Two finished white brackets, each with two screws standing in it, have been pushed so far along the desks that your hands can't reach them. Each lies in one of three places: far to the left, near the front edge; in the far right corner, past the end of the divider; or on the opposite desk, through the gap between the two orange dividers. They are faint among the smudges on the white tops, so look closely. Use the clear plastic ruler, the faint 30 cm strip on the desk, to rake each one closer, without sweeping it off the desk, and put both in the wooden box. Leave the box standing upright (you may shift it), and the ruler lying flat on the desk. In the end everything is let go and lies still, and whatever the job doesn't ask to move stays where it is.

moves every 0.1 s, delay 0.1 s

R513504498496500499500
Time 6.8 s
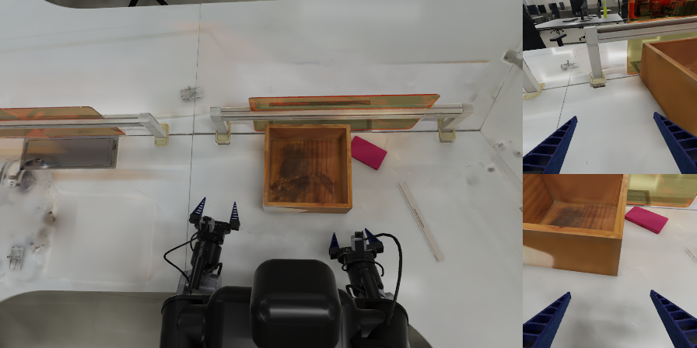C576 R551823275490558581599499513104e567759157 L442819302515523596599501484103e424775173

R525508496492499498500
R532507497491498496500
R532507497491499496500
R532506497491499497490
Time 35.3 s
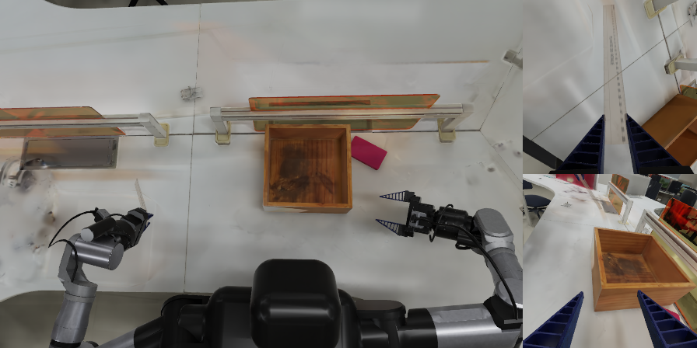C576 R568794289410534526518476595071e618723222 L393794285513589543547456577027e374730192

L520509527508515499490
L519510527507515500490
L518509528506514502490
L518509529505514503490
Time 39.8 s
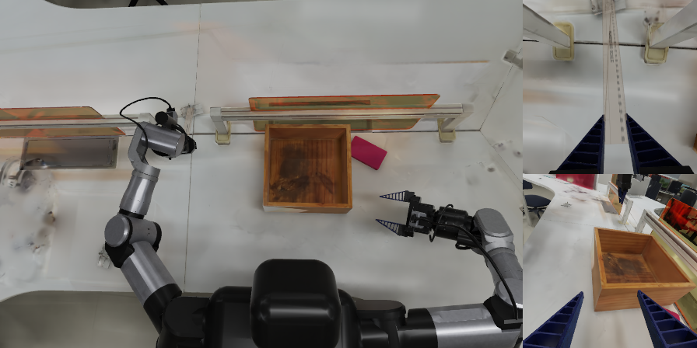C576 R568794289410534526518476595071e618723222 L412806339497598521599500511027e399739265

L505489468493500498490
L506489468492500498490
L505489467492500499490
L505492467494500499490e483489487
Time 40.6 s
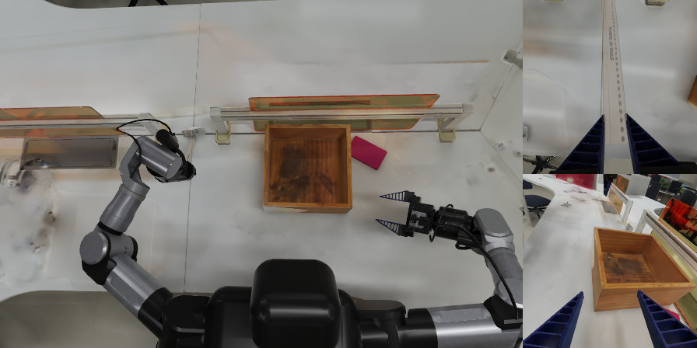C576 R568794289410534526518476595071e618723222 L415801311499600506599500511027e386733253

L506502466
L506503465e484484478
L506503465e485481479
L505504464
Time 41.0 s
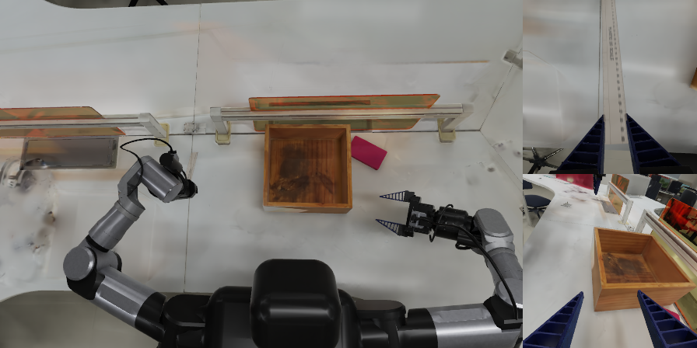C576 R568794289410534526518476595071e618723222 L416802298500600506599500511027e379729244

L505504464
L505498465497500500490
L506494466494500499490
L505490469492501499490
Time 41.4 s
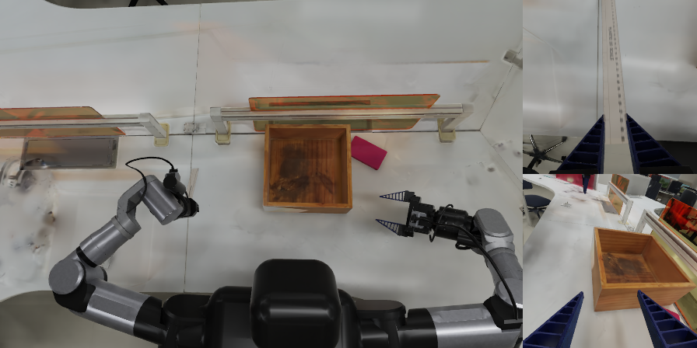C576 R568794289410534526518476595071e618723222 L418802283500600502599500511027e375724238

L503488473492501499490
L503490482494500499490
L500477501506500501490
L498462515516500502490
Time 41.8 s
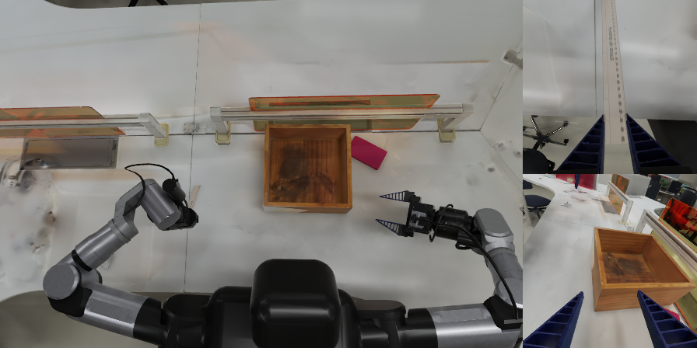C576 R568794289410534526518476595071e618723222 L419796276500600497599500511027e374718235

L499473511512501502490
L501493501503501501490
hold
hold
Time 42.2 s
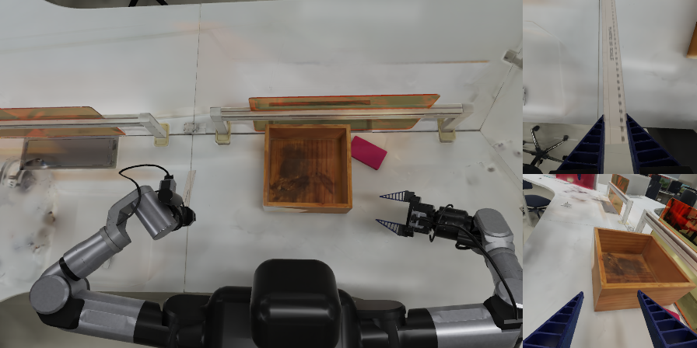C576 R568794289410534526518476595071e618723222 L418789279499600507599500510027e374712232

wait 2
L498501513
L496502526
L496502534501500500490
L496502534
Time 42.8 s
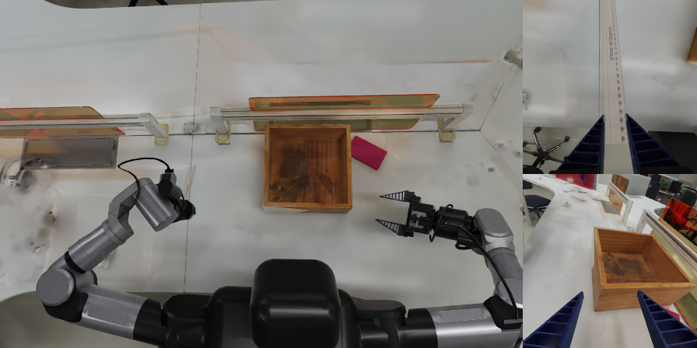C576 R568794289410534526518476595071e618723222 L418790287499600507600501509027e375718237

L496503533501500499490
L495503533
L495502532
L495502532501499500490e511503520
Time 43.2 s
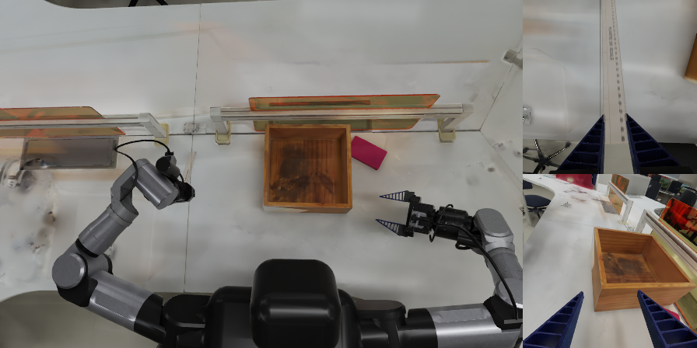C576 R568794289410534526518476595071e618723222 L416791300499600508600500509027e379724246

L495502533e511500519
L494502533501500500490
L495502533
L495502532501500500490
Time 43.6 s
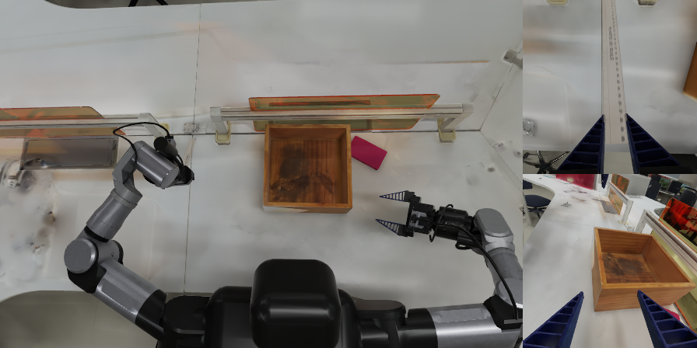C576 R568794289410534526518476595071e618723222 L415792314499600509600500508027e385726254

L495502533
L495503532
L495505532e520497521
L495506531e522496522
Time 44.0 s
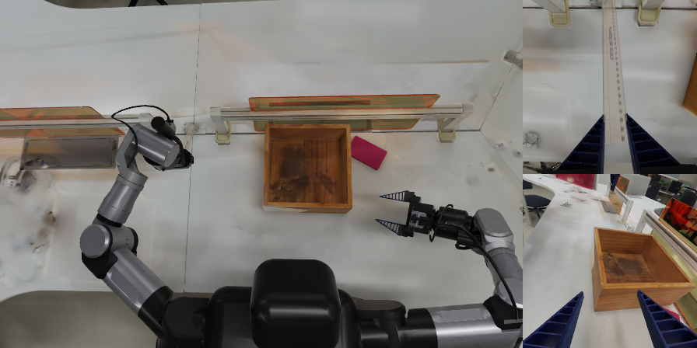C576 R568794289410534526518476595071e618723222 L414794327500599510600500507027e393728262

L495510529
L496515527
L497522517
L498527508
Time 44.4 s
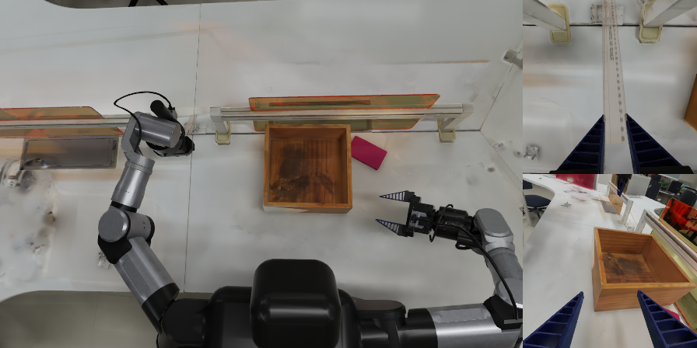C576 R568794289410534526518476595071e618723222 L413800337500599511600500507027e400729268

L499519490
L501507477
L503500473
L505500473
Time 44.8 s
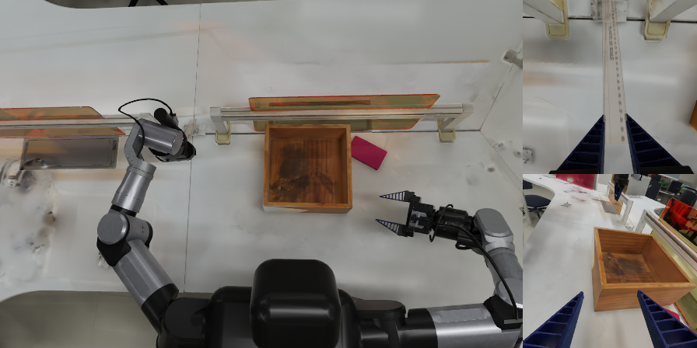C576 R568794289410534526518476595071e618723222 L413805331499599510600500509027e397731265

L503500482
L502491491
L501482495
L501476493
